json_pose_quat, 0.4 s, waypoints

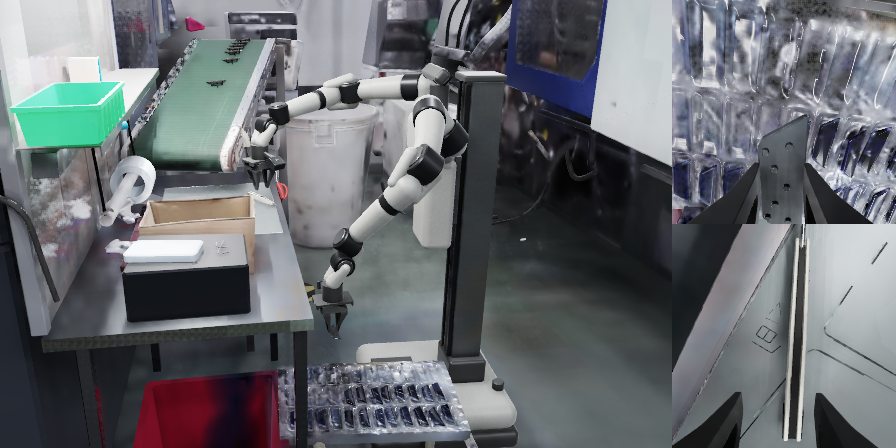R 527 -90 53, -1 -1 -100, 82 58 -1, 37. L 338 350 -228, -1 -1 -100, -99 -14 2, 21. Camera 479 1862 628, -9 -93 -34, -100 10 0
{"right": {"position": [0.527, -0.090, 0.053], "rotation": [0.003, -0.460, -0.888, 0.005], "gripper": 0.037}, "left": {"position": [0.338, 0.350, -0.228], "rotation": [0.008, 0.756, -0.655, -0.003], "gripper": 0.021}}

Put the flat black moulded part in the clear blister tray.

{"right": {"position": [0.526, -0.089, 0.054], "rotation": [0.002, -0.459, -0.888, 0.004]}, "left": {"position": [0.357, 0.362, -0.325], "rotation": [0.005, 0.754, -0.657, -0.003], "gripper": 0.000}}
